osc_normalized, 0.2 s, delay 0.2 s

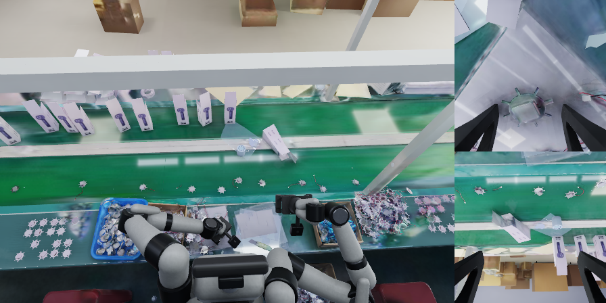R 281 -253 311, 57 1 -82, 1 100 2, 89. L 244 26 14, -1 1 -100, -74 68 1, 58. Camera -117 23 1246, 56 -4 -83, -4 -100 2

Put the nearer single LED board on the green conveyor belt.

[0.000, 0.000, 0.000, 0.000, 0.000, 0.000, -0.99, 0.000, -0.002, 0.000, 0.000, 0.000, 0.000, -0.05]
